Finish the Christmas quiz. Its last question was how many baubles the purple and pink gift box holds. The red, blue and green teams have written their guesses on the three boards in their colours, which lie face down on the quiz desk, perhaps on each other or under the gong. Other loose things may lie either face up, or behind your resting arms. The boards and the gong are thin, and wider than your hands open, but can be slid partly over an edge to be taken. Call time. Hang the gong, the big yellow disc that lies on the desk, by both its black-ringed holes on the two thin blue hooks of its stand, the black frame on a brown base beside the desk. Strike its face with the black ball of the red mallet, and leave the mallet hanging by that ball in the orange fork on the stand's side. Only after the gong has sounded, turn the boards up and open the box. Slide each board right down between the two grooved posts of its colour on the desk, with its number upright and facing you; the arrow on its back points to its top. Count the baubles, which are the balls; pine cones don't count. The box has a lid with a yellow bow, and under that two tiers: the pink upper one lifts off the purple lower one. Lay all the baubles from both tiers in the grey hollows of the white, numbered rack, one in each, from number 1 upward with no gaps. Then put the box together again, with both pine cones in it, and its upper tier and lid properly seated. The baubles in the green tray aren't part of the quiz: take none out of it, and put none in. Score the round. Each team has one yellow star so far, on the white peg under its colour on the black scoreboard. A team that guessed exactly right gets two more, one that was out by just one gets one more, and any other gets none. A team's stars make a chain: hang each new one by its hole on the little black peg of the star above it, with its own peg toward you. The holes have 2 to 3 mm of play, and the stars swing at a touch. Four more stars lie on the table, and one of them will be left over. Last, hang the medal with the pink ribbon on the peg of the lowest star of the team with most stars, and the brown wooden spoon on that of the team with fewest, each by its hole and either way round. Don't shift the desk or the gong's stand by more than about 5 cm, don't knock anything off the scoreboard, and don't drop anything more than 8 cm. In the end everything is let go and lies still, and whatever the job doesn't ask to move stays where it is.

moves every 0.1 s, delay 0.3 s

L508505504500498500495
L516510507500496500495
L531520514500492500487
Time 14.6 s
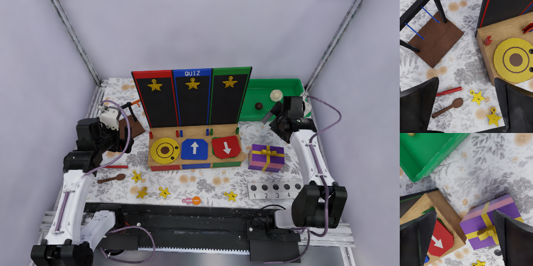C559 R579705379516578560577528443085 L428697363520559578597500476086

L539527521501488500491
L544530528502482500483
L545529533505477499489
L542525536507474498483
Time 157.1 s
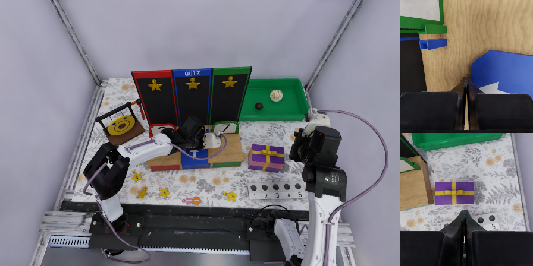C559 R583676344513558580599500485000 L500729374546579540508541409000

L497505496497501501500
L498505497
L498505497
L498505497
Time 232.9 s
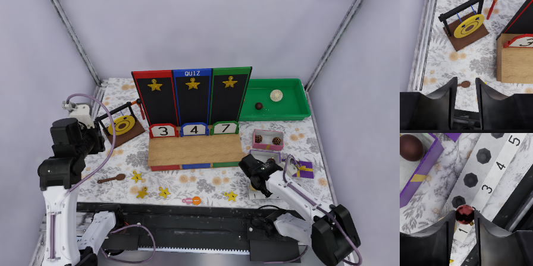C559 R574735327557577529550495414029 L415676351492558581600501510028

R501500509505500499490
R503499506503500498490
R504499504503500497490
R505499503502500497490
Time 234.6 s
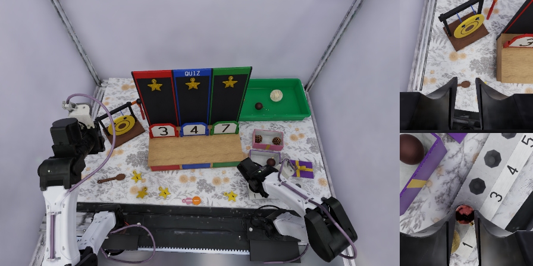C559 R575741329558574533551498414029 L415676351492558581600501510028

R499500501500500501513
R500500500500500501511
hold
hold
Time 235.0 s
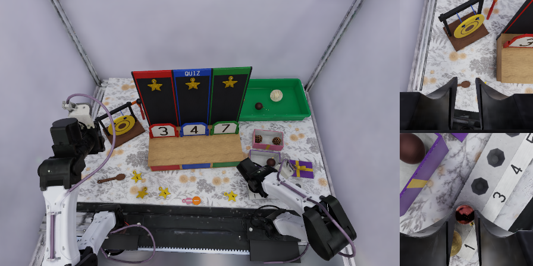C559 R575742330558574534551499414035 L415676351492558581600501510028

hold
hold
hold
hold
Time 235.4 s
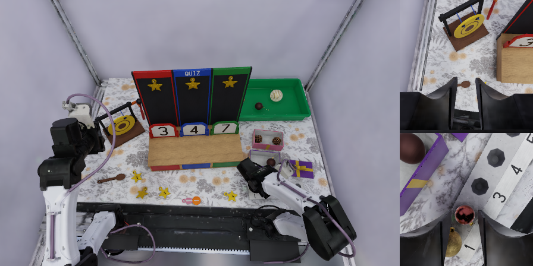C559 R575742330558574534551499414041 L415676351492558581600501510028

hold
hold
hold
R499490500
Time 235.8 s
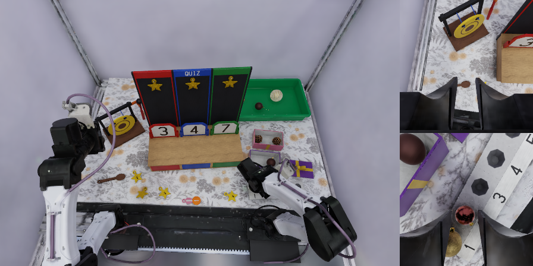C559 R575742330558574534551500414041 L415676351492558581600501510028

R499478500
R499464500
R499453501
R501460502497502501500
R505472501495505502500
R511486510492513507500
R512493521491519513500
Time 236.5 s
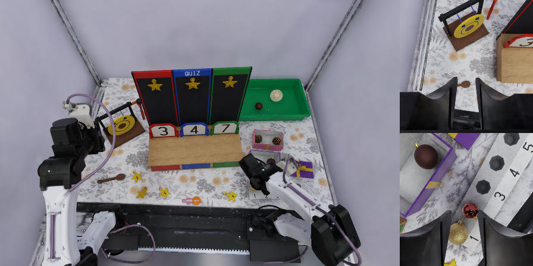C559 R574732332556574537550505414041 L415676351492558581600501510028

R511495535491525519500
R508496544493527524500
R505496549495528527505
R504497549496529528505
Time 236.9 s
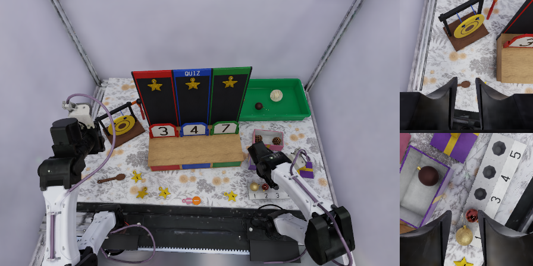C559 R580727336558578523534502406041 L415676351492558581600501510028

R499498540497524525500
R496500530497521521500
R491510514497513515500
R489518506498508511500
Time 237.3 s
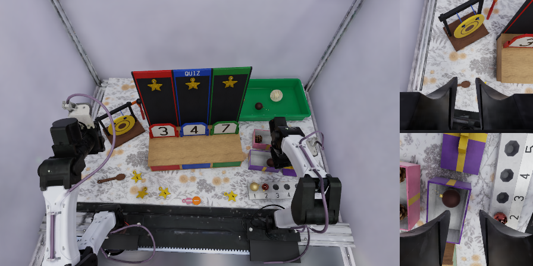C559 R587727351544590503503502400045 L415676351492558581600501510028

R489522501499504507500
R491524501500503505500
R493518503500503504500
R494512505501502504500
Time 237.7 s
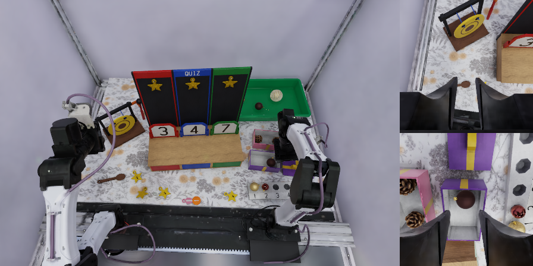C559 R588729356533594497491500400045 L415676351492558581600501510028

R494506505501502504500
R494504503501502503500
R494504502500502503500
R495504501500502503500
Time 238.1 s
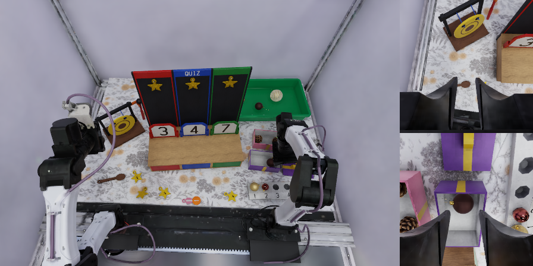C559 R587734356532595496490499401045 L415676351492558581600501510028

R495503501500502503500
R496503500
R497501500
hold
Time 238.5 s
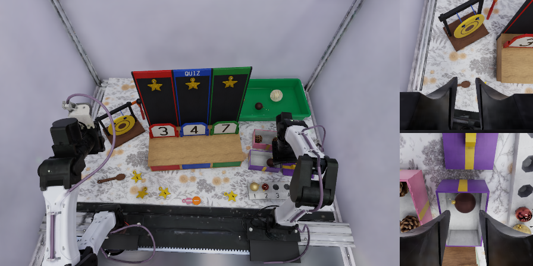C559 R587734356530595496489500401045 L415676351492558581600501510028

hold
hold
hold
R501505500
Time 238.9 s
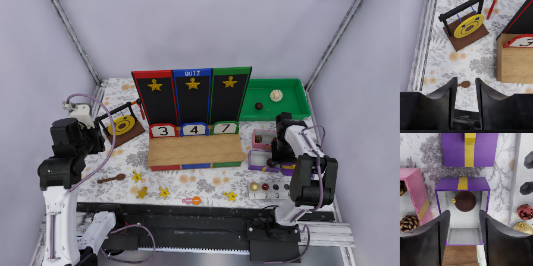C559 R586735356528596496487500401045 L415676351492558581600501510028

R501510501
R501515501
R501516502
R501516503
R501515504
R501515504
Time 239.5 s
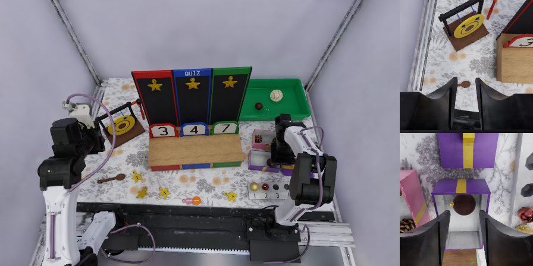C559 R586738356528596495487498401045 L415676351492558581600501510028

R501515503
R501510503
R501505503
R501501503
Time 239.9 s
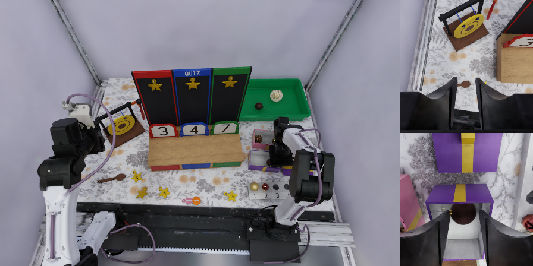C559 R586743356528596494487498401045 L415676351492558581600501510028

R501500502
hold
hold
hold
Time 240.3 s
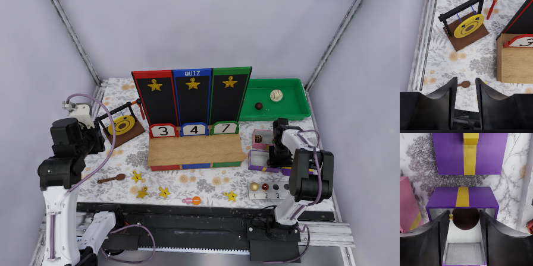C559 R586745356528596495487499401045 L415676351492558581600501510028

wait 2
R500500500499499500483
R500500500499499500483
R500500500499499500488
R500500500500499499491
R500500500500499500491
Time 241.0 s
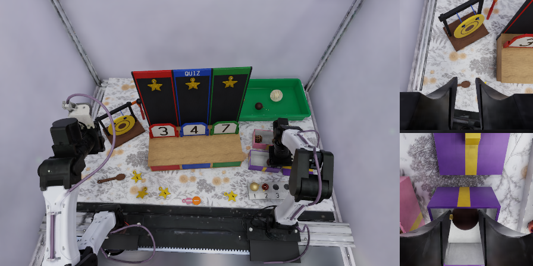C559 R586745357528596496487500401040 L415676351492558581600501510028

R500500500500499500491
R500490500
R500480500
R500468500
R500457502
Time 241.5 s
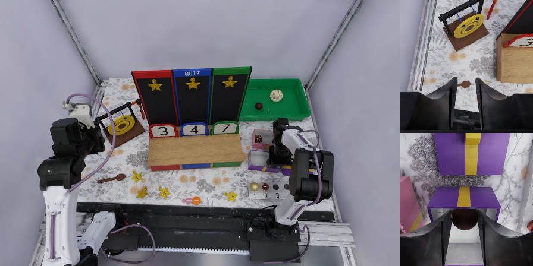C559 R586745357528596496488499401039 L415676351492558581600501510028

R500450501
R500447498
R500457491
R501468484499499500490
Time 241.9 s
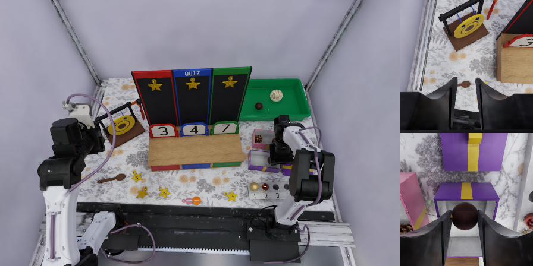C559 R586739358528596495488499401039 L415676351492558581600501510028

R502480470499497500490
R503487460500495499490
R505492443500493499490
R507495433500491499490
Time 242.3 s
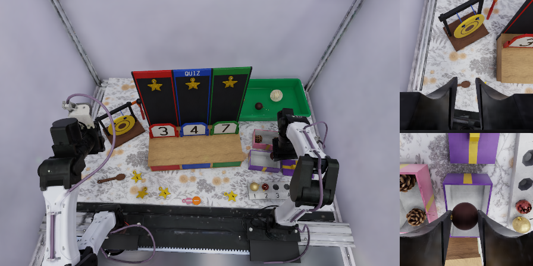C559 R586729357528596496489500401039 L415676351492558581600501510028

R507497439501491500490
R507498449501491500490
R504505467500492500490
R501512480499494500490
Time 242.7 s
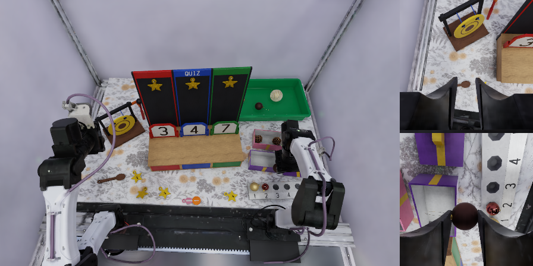C559 R586728341529596498495499400039 L415676351492558581600501510028

R499523489499496500490
R500529497
R500527503503499500490
R501522507504500500490
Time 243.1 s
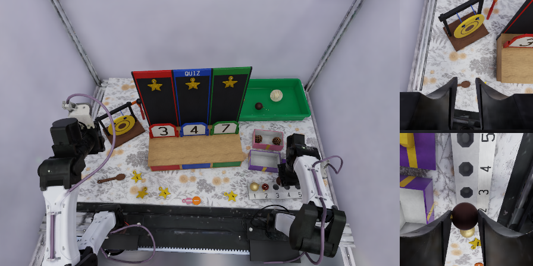C559 R587730329529596498502498400039 L415676351492558581600501510028

R502512510505500500490
R501506509505501500490
R501502507504501500490
R500501505503501500490
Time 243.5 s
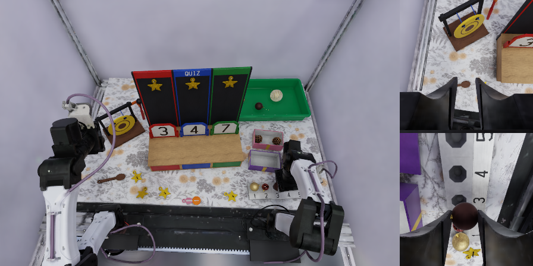C559 R587738327529596496503495400039 L415676351492558581600501510028

R500501503
hold
hold
R500503501
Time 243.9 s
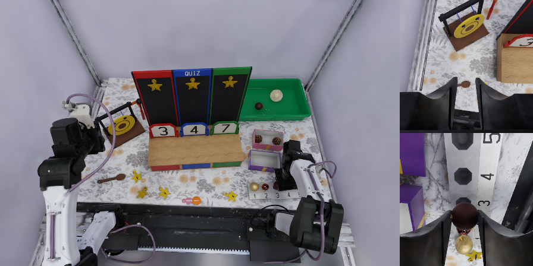C559 R587739329529596499504498400039 L415676351492558581600501510028

R500506501
R500509501
R500510501
R500507502
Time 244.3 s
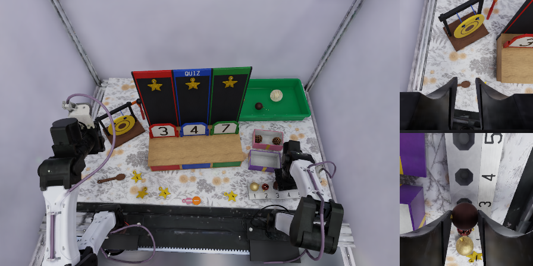C559 R587740329529596499504498400039 L415676351492558581600501510028

R500504502
R500501502501501500514
R500500501501501500513
R500500500500501500511
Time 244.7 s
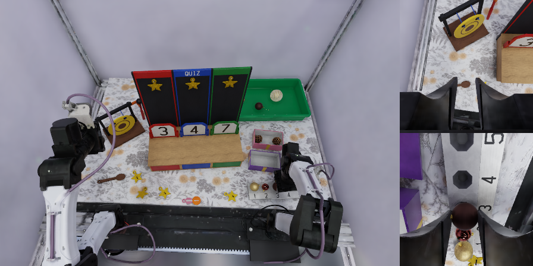C559 R587742329529596500504498400039 L415676351492558581600501510028

hold
hold
hold
hold
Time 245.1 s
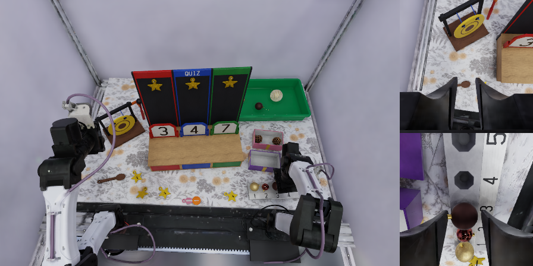C559 R587743329529596500504499400051 L415676351492558581600501510028

hold
hold
hold
R500490500
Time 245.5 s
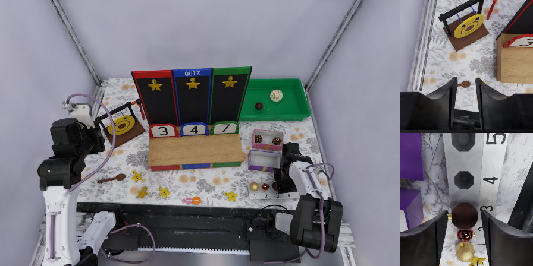C559 R587743329529596500503499400051 L415676351492558581600501510028

R500480500
R500466501
R501453502
R500456504
R499465503
R497479514497502500494
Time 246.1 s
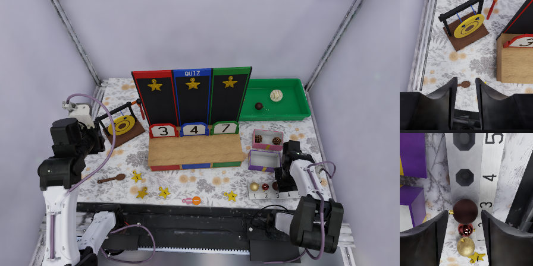C559 R588738330529596500503499400051 L415676351492558581600501510028

R495485526497503499494
R494487548498505498489
R493486563500506496493
R494483574501508494487
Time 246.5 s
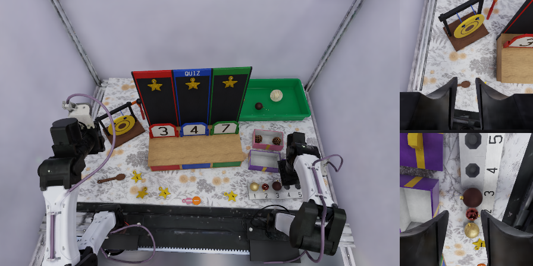C559 R588728335529596499500499400045 L415676351492558581600501510028

R496483577501509493491
R497483568500508492488
R499484559500508492494
R500489539498506493494
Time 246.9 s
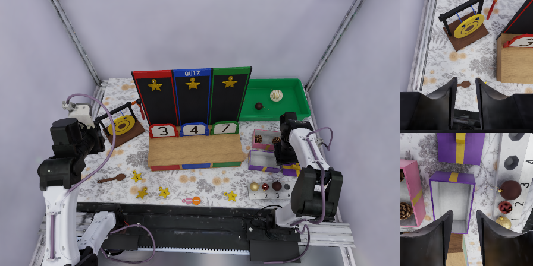C559 R586726355529596498496499400034 L415676351492558581600501510028

R501493525498505493500
R502505508497503494500
R502513499497501495500
R502516497498500496500
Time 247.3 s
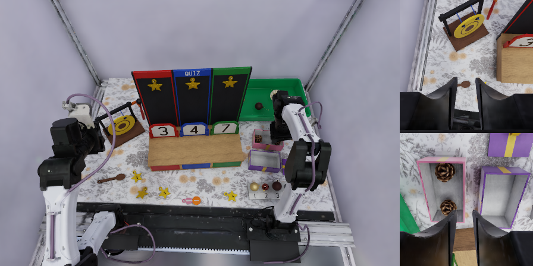C559 R585724376533595498488502401024 L415676351492558581600501510028

R502519497498499496500
R502514500499499496500
R502508502500499496500
R502503502501498496500
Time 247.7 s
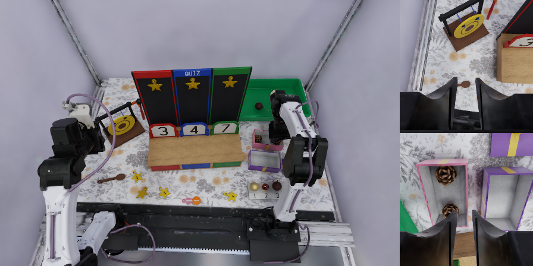C559 R585727376533594494486499401024 L415676351492558581600501510028

R502501500500498496500
R502501499500498496500
R502499499500498496500
R501499499499498496500
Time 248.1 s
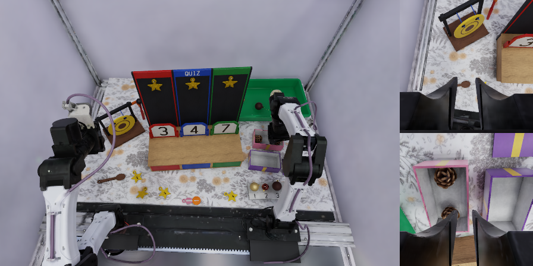C559 R585730377533594495485500401024 L415676351492558581600501510028

hold
hold
hold
hold
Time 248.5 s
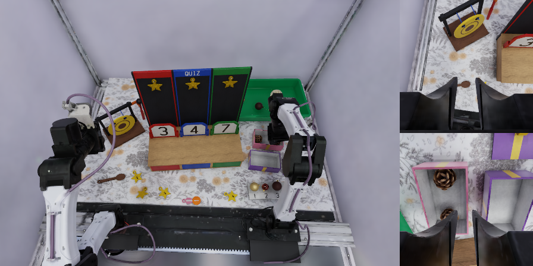C559 R586731377536593494486499401024 L415676351492558581600501510028

hold
R499507498
R498515497
R498521496500499501500
